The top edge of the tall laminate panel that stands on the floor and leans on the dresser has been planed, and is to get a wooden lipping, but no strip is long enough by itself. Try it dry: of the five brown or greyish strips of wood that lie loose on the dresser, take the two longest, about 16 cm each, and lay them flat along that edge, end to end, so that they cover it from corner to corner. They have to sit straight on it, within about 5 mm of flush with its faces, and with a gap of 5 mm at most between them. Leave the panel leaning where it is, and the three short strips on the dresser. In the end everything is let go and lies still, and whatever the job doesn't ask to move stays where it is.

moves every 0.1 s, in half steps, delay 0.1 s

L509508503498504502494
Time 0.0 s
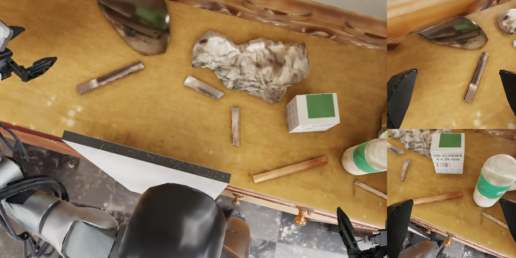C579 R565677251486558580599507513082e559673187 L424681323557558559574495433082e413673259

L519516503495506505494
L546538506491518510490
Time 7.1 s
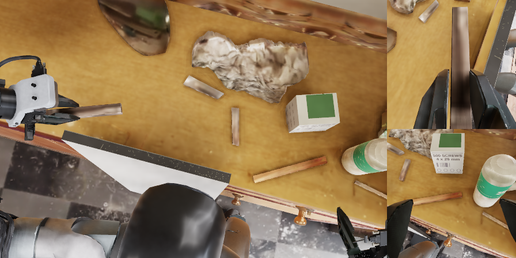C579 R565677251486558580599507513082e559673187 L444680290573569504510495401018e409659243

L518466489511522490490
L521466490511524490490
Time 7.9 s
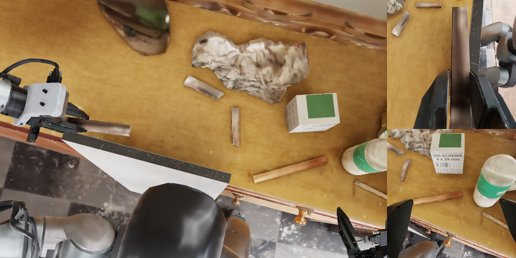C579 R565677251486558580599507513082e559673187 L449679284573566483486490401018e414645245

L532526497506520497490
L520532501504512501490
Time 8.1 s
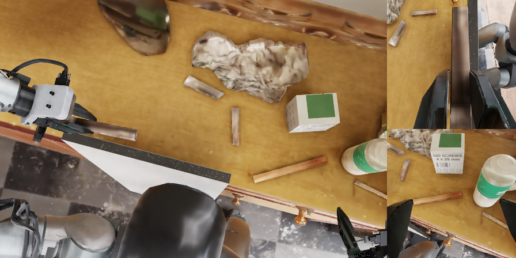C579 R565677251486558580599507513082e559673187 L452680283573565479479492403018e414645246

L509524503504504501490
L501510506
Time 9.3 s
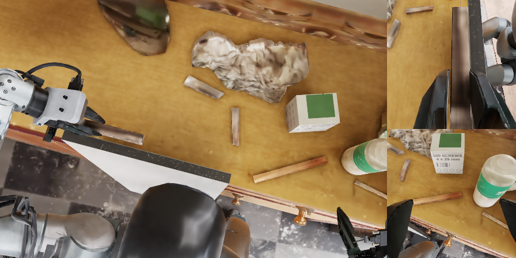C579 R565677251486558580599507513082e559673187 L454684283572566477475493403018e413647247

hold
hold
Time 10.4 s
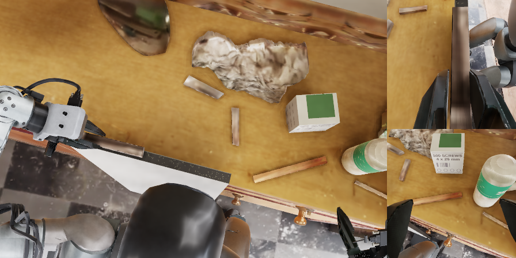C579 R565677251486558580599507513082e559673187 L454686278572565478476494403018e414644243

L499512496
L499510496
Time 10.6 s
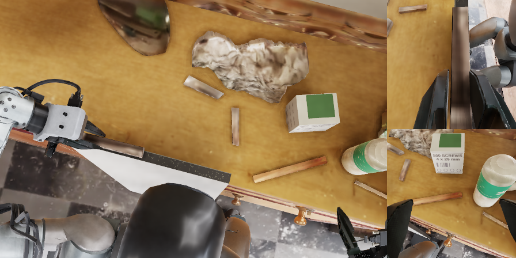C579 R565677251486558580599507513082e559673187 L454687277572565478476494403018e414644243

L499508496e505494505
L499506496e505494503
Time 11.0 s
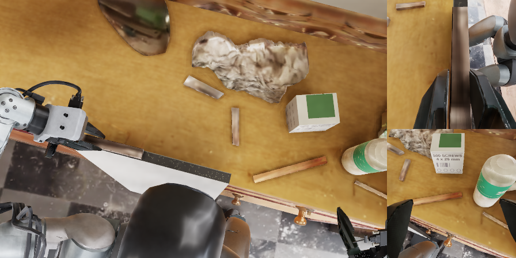C579 R565677251486558580599507513082e559673187 L453688277572566478476493403018e414643243

hold
hold
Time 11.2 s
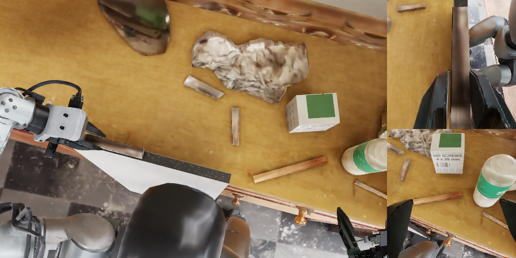C579 R565677251486558580599507513082e559673187 L453688277572566478476494403018e414643243

hold
hold
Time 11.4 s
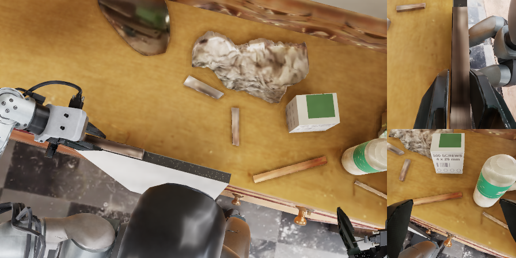C579 R565677251486558580599507513082e559673187 L453688277572566477476493403018e414643243

hold
hold
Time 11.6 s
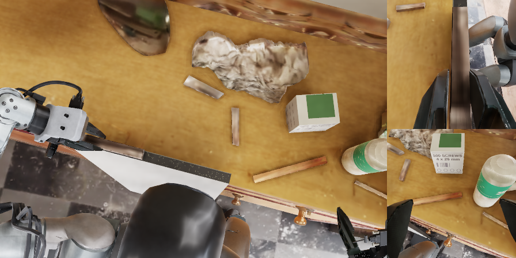C579 R565677251486558580599507513082e559673187 L453688277572566477476493403018e414643243

L500500500500500500519
L500500500500500500519
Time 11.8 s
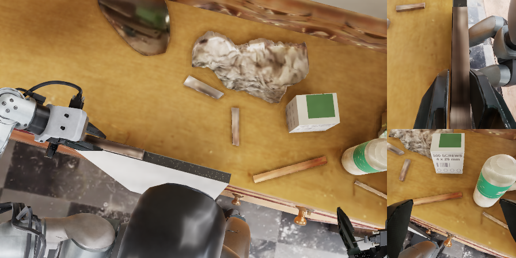C579 R565677251486558580599507513082e559673187 L453688277572566477475493403019e414643243

L500500500500500500516
hold
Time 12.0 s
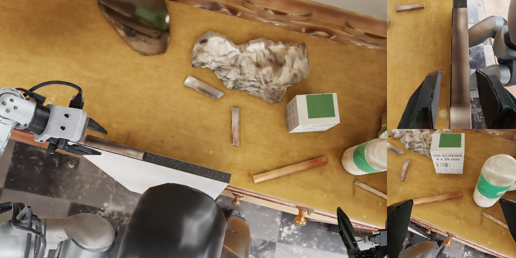C579 R565677251486558580599507513082e559673187 L453688277572566477475493403034e414643243

hold
hold
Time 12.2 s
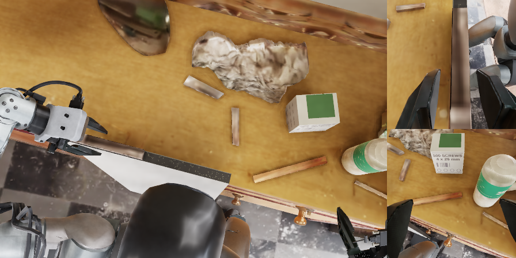C579 R565677251486558580599507513082e559673187 L454688277572566477475493403035e414643243

hold
R497508505500494500500 L500488500500500500511
R493518507498488500500 L500476500500500500511
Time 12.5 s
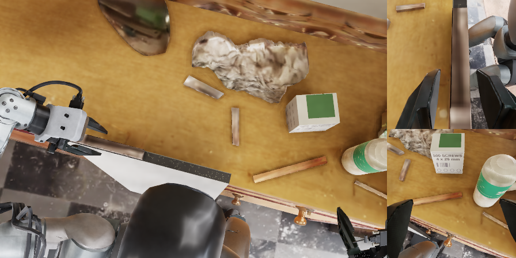C579 R565677251486558580599507513082e559673187 L454688277572566477475494403037e414643243

R481542519498472498495 L508462497502494500507
R472564529495458497495 L515452493506486499500
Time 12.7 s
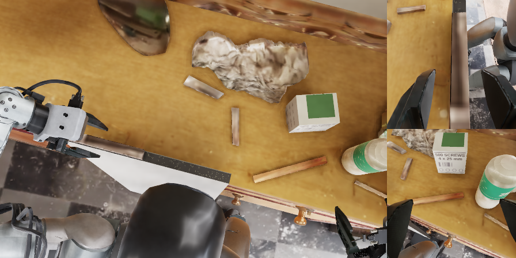C579 R564679252482558579598507517081e558674187 L454686277572566478476494403045e415642242

R464580537493442493494 L524460484508484497500
R458586538490434489500 L528472475505488495500
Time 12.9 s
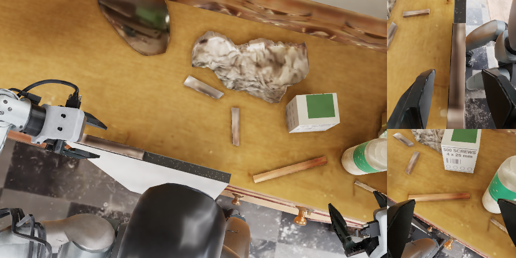C579 R562684255472559576595507530077e558675187 L455681276573566483480496402046e415640239

R459582535485432484495 L518484477501494494500
R461576531482432479500e532468543 L503486483497496494500
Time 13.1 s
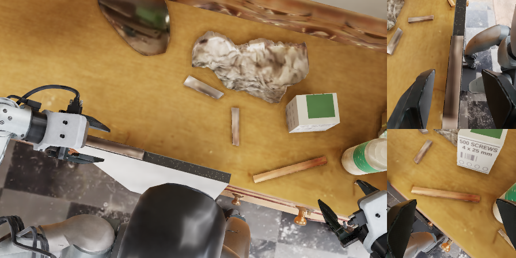C579 R558691258460563567588505547074e560675189 L457679274574566486483499402046e416638235

R468564526479436473495e533454551 L497492494
R471558521481438471500 L497496496
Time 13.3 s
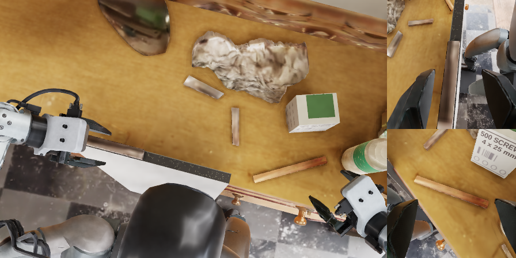C579 R555698261453569554577502564072e563672194 L458678273575565487484499401046e417637234

R477546518483442468500
R478544514480444465500
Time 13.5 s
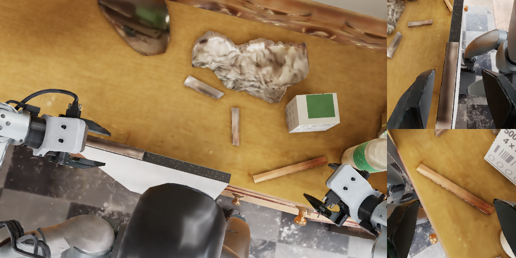C579 R553702263451577541564500577069e565667199 L458677273576564487484499401046e417637233

R483536509482452465495
R487532506482458466495
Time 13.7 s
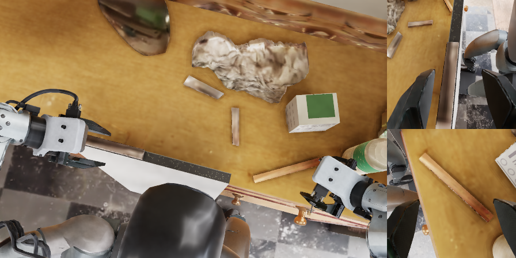C579 R551705265454584529549497587068e567662205 L458677273576564487484499401046e417637233

R490530502482462466494
R493534495481462461500
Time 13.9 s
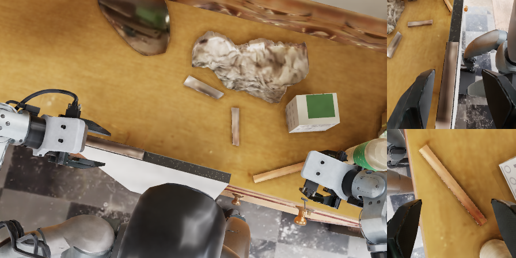C579 R550705267460589522537494593064e567659211 L458677273576564487484499401046e417637233

R498542486478464451495
R503528495482460444500
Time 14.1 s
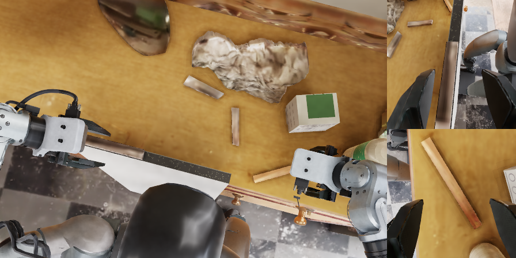C579 R549708268468594513525495597062e568661216 L458677273576564487484498401046e417637233

R505518503488460441495
R507514505492462441500
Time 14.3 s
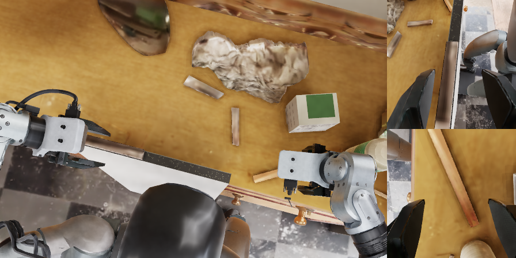C579 R548710268483598506511496599059e568664221 L457677273576564487484498401046e417637233

R509510505496466442500e492488550
R509508505501466445500e490472548 Le506490501
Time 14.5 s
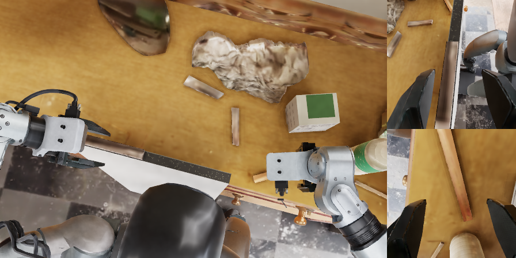C579 R548711269499600503499497600057e568664226 L457677273576564487484498401046e417637233

R508510501500470451495 Le508490501
R504514497499474456495
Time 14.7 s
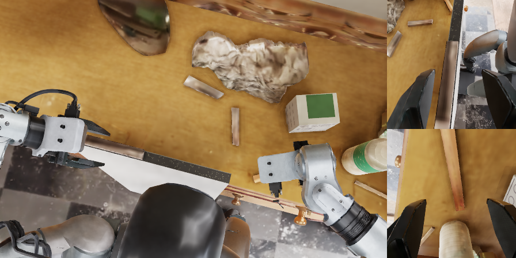C579 R549711269515599505488497599056e567662230 L457677273576564487485498401046e417637233

R504512499500480465494
R506508499503484471500
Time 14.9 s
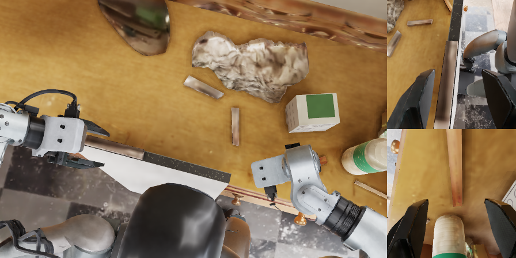C579 R549712270527596506480499598052e566660234 L457677273576564487484498401046e418636233

R506510499503490481495
R501506504504492487500
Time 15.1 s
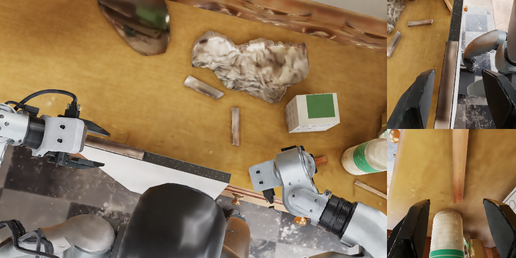C579 R550713269534594507476501597049e565660236 L457677273576564487484498401046e418636233

R499502504503496493500e492488515
R497496507503496495500e494486511
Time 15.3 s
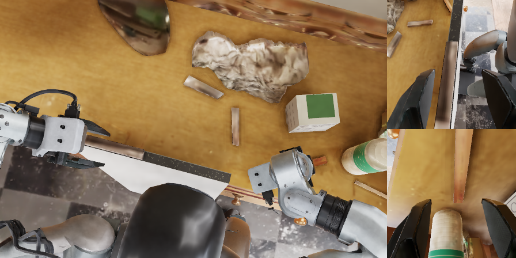C579 R550714269537593508475502597047e564659237 L457677273576564487484498401046e418636233

R496498503
hold
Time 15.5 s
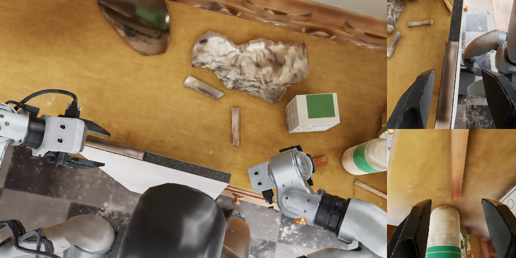C579 R550714270538592509474501597047e564658238 L457677273576564487484498401046e418636233

R496496503
R497496505
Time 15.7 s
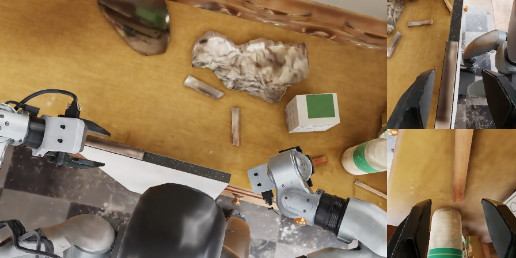C579 R550714269538592508474502597047e564658238 L457677273576564487484498401046e418636233

R497496505
R498496502
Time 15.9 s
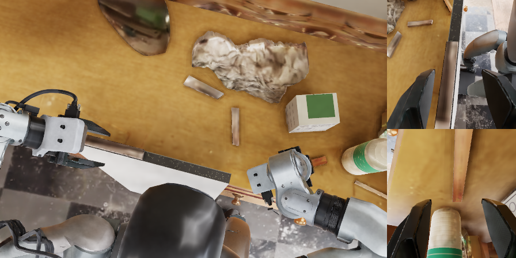C579 R550714269538592509474502597047e564658238 L457677273576564487484498401046e418636233

R500498502
hold
